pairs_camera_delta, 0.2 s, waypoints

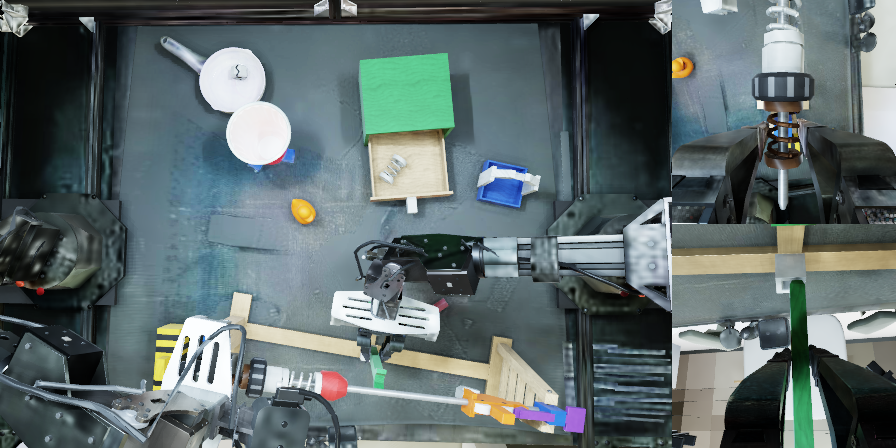R 59 204 733, -9 71 70, 99 16 -4, 12. L -123 172 540, 15 10 98, -16 98 -7, 20. Camera 846, -2 -7 -100

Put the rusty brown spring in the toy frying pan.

R: position x=-4 y=+10 z=-2 rotation rx=+0.0 ry=-0.6 rz=+0.0 grip=-12 | L: position x=+0 y=+0 z=+0 rotation rx=-0.1 ry=+0.1 rz=+0.0 grip=-20
